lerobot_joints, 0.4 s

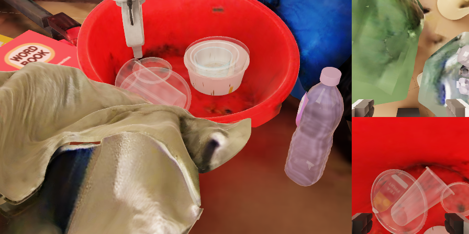R joints -31 59 17 -68 -16 115 -6, 678 -700 204, -16 7 -99, 60 -79 -15, 78. L joints 1 -39 1 -158 -1 121 45, 337 454 464, 4 -2 -100, 2 -100 3, 78. Camera 153 -4 781, 38 -63 -68, -85 -53 1
{"right_j1.pos": -31.4, "right_j2.pos": 59.1, "right_j3.pos": 17.1, "right_j4.pos": -67.8, "right_j5.pos": -15.6, "right_j6.pos": 114.9, "right_j7.pos": -5.6, "right_grip.pos": 100, "left_j1.pos": 0.5, "left_j2.pos": -39.0, "left_j3.pos": 0.7, "left_j4.pos": -157.9, "left_j5.pos": -1.0, "left_j6.pos": 121.1, "left_j7.pos": 45.3, "left_grip.pos": 99}

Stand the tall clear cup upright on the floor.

{"right_j1.pos": -31.2, "right_j2.pos": 64.3, "right_j3.pos": 18.1, "right_j4.pos": -63.2, "right_j5.pos": -17.2, "right_j6.pos": 120.8, "right_j7.pos": -12.6, "right_grip.pos": 99, "left_j1.pos": 0.5, "left_j2.pos": -39.0, "left_j3.pos": 0.7, "left_j4.pos": -157.9, "left_j5.pos": -1.0, "left_j6.pos": 121.1, "left_j7.pos": 45.3, "left_grip.pos": 100}
